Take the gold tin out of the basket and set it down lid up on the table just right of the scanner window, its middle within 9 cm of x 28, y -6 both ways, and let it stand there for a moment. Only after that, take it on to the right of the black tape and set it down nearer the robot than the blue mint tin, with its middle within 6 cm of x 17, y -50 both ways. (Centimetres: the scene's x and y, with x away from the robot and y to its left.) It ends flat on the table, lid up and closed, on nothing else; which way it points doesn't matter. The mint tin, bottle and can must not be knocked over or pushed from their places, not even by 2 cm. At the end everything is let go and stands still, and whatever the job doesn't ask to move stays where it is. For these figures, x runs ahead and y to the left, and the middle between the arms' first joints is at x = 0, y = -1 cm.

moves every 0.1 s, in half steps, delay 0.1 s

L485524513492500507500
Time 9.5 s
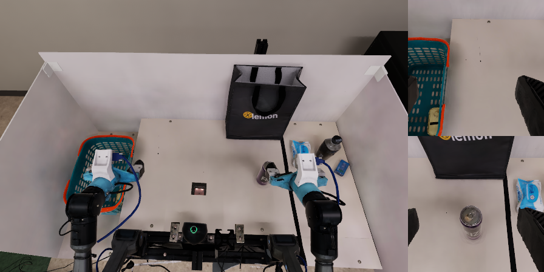C558 R567679331499563578600502500093 L426680335505564577600499495092

L471548523485502513500
L447584539474504518500
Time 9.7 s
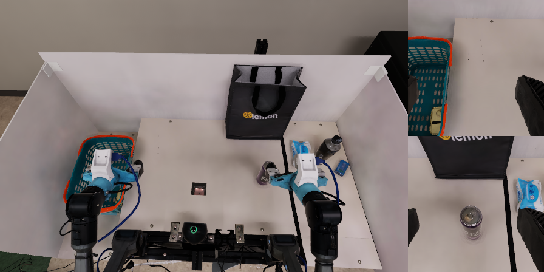C558 R567679331499563578600502500093 L424681335502565576600501496092

L429606549467506516500
L408614547467506510500
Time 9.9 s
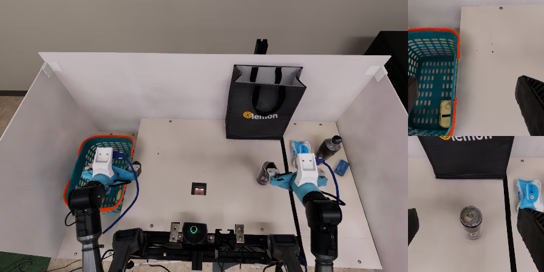C558 R567679331499563578600502500093 L419689338498572570600506496092

L397614539470506505500
L391612527474504497500
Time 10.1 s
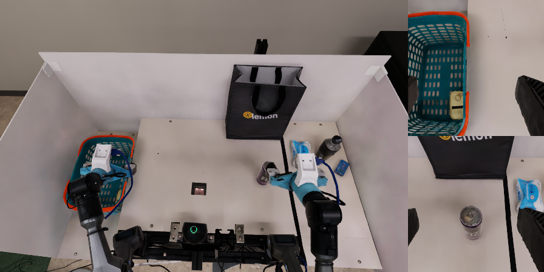C558 R567679331499563578600502500093 L411699341496579561599509495092

L388612517479502492500
L390616504478498484500
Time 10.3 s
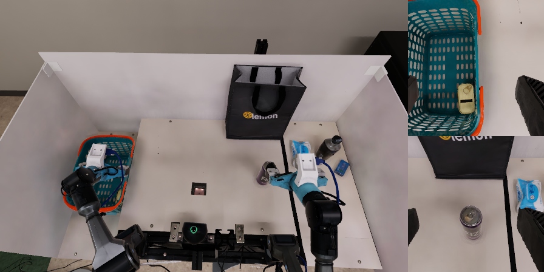C558 R567679331499563578600502500093 L401709343498584554599507493092

L394622494477496480500
L412632491471498473500
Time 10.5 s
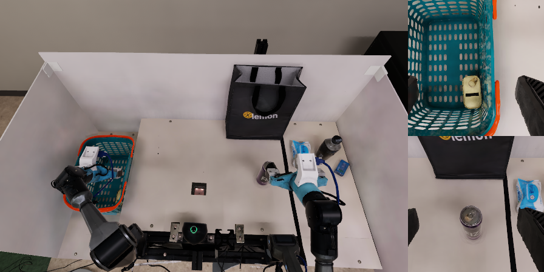C558 R567679331499563578600502500093 L392719342502588547600501494092

L426642491465498469500
L449652497455500470500
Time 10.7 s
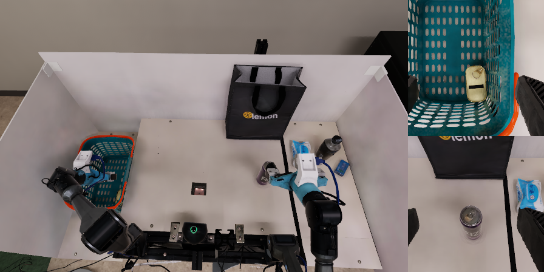C558 R567679331499563578600502500093 L385731341509592539600492495092

L460654499448502472500
L474654495449504478500
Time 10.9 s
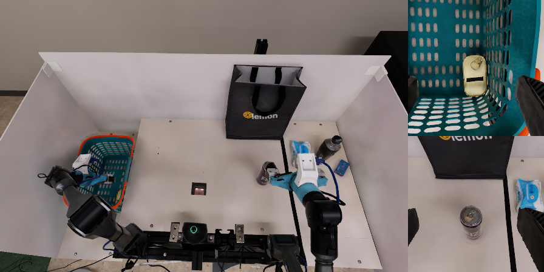C558 R567679331499563578600502500093 L380747340521595522598480497092

L485652492453504483500
L494624493467504489500
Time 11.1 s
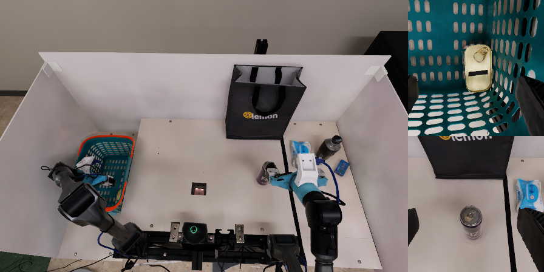C558 R567679331499563578600502500093 L379757340525596511597475499092

L496596495479502494500
L498552501491502498500
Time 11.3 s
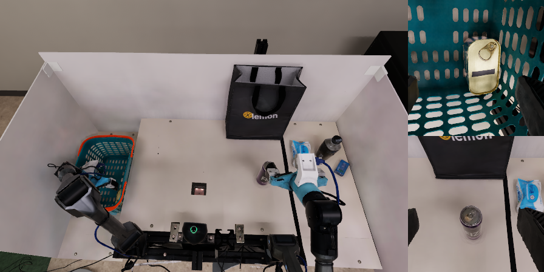C558 R567679331499563578600502500093 L379769338529596501596471502092

L497524503
L497506505
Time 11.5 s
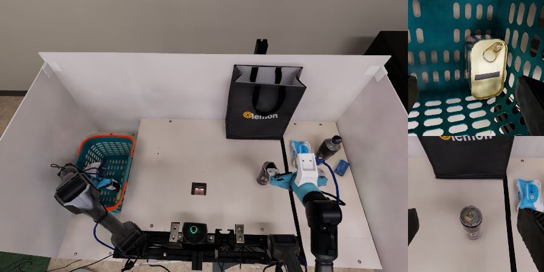C558 R567679331499563578600502500093 L379772338529596500596471502092

L499504504
L499502504
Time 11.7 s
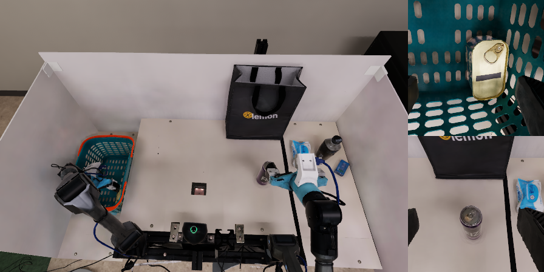C558 R567679331499563578600502500093 L378772338529596500596471501092

L499502504
L501502502
hold
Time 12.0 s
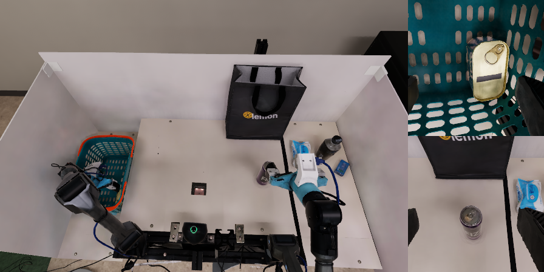C558 R567679331499563578600502500093 L378772339529596500596471501092

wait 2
L509524489499500498500
L518546476499498496500
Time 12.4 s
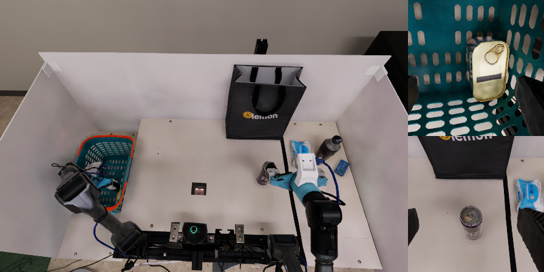C558 R567679331499563578600502500093 L378773339529596499596471501092

L527570465498498494495
L534580460500498492495
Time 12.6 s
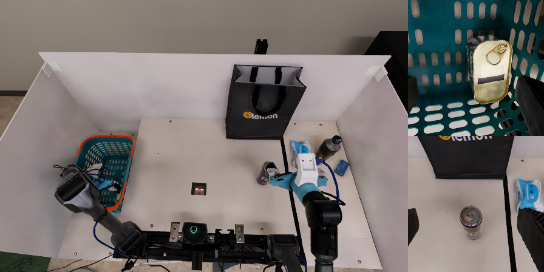C558 R567679331499563578600502500093 L380776337529596499596471500091

L525570474502496493500
L515558487
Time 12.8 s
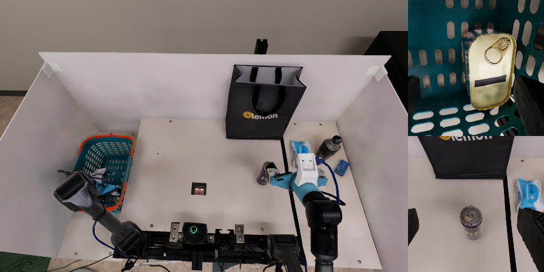C558 R567679331499563578600502500093 L382783334531595498595469500088

L507542496
L506532498
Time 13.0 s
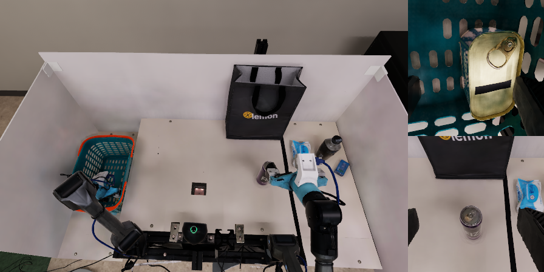C558 R567679331499563578600502500093 L383789333531595499595469501088

L502518501
L499514504500498500500
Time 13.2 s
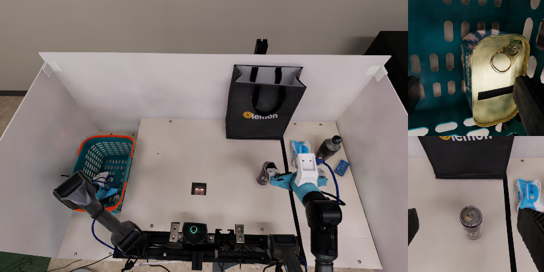C558 R567679331499563578600502500093 L383789333532595499595468501088

L495512510498498501500
L489510518499496504500
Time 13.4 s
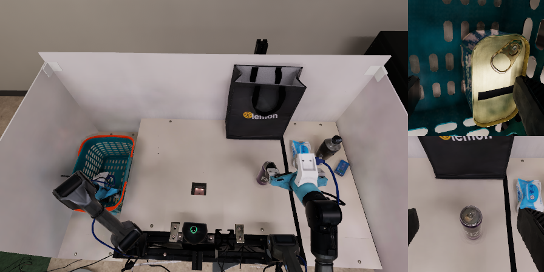C558 R567679331499563578600502500093 L383789333532595499595468500088

L489510518
L490510516502496506500
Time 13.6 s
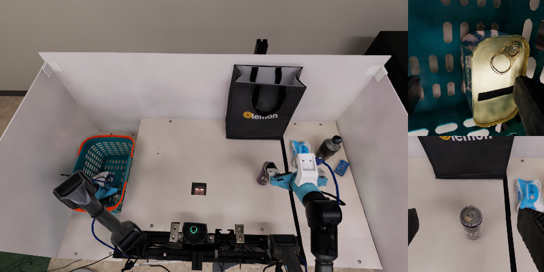C558 R567679331499563578600502500093 L383789334533595498595467500088

L491510511501496504500
L490512509
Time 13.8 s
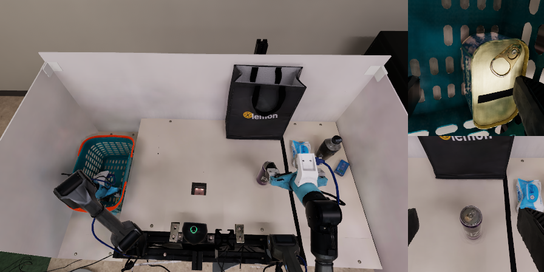C558 R567679331499563578600502500093 L383789334532595498595468500088

L490510509501496504500
L490510507502496506500
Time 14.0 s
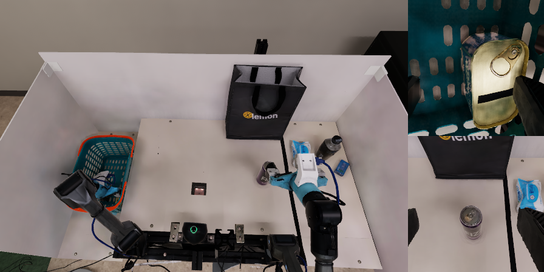C558 R567679331499563578600502500093 L383789334533594498594467500088

L490510509502496506500
L490510509502496506500
L479508515501496510500
L470508519503496516500
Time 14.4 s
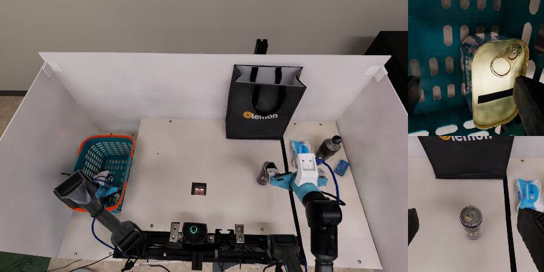C558 R567679331499563578600502500093 L383789334533594497595467500088

L462504526502496520500
L451502532504496526500
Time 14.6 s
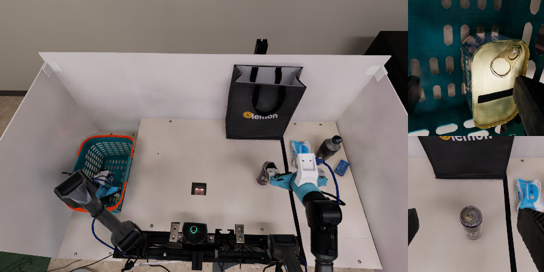C558 R567679331499563578600502500093 L383789334532595496595468500088

L444502536506496527500
L438500537509494531500
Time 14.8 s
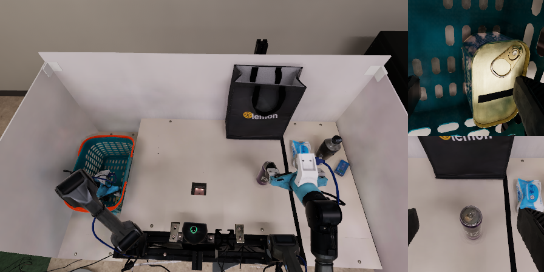C558 R567679331499563578600502500093 L382789335530595494596470500088

L443502534510494526500
L450504530509494522500
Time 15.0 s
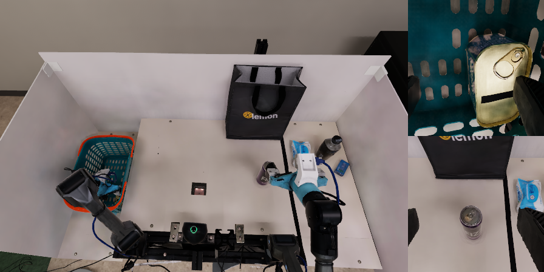C558 R567679331499563578600502500093 L381788336526596494597474500088

L458506525510494518500
L461508522509494516500
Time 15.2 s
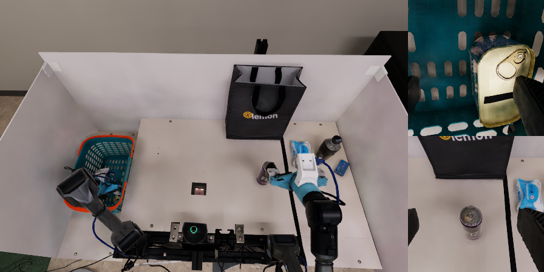C558 R567679331499563578600502500093 L380788337524597494597476500088

L463508522509494516500
L463508522509494516500
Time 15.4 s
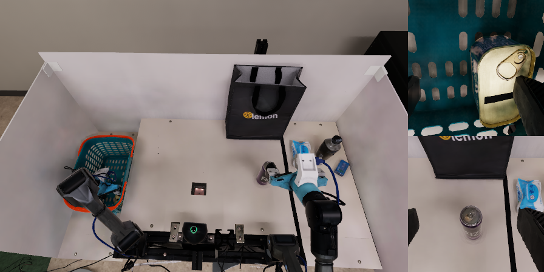C558 R567679331499563578600502500093 L380788337524597494597476500088

L463508522509494516500
L463508522509494516500
L456508522510494518500
L451510523509494522500
L440506524510496533500
L428504526510496539500
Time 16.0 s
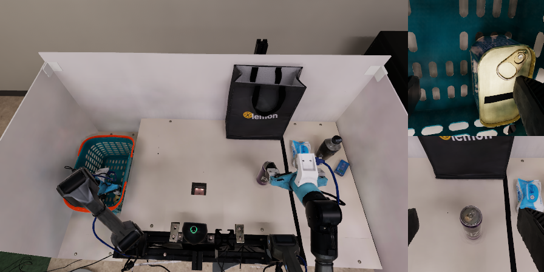C558 R567679331499563578600502500093 L379788337522597494598478500088

L422504524511496543500
L423504521510496541500
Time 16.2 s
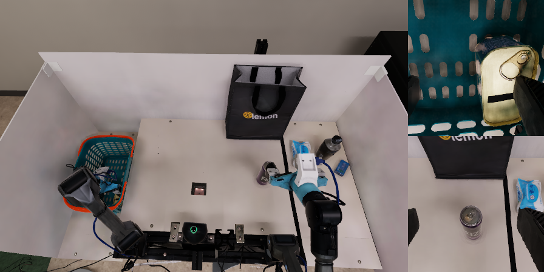C558 R567679331499563578600502500093 L376787338515599494599485500088

L428506518510496539500
L434508516508496535500
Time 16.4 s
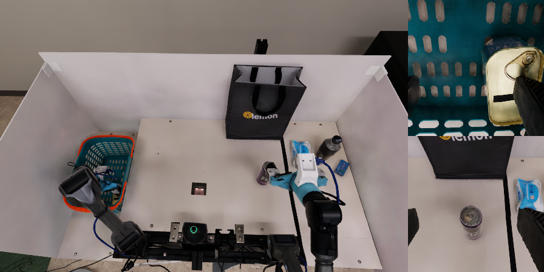C558 R567679331499563578600502500093 L373786338508599494600492500088

L500500500500500500500
L500500500500500500500
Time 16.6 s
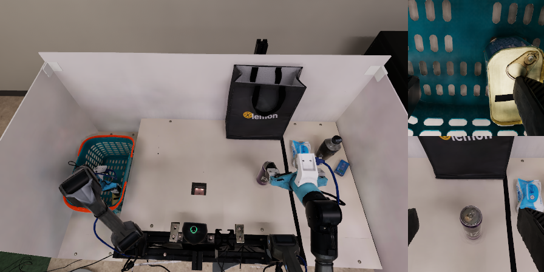C558 R567679331499563578600502500093 L372785339505600494600495500088

L511508497
L510506497
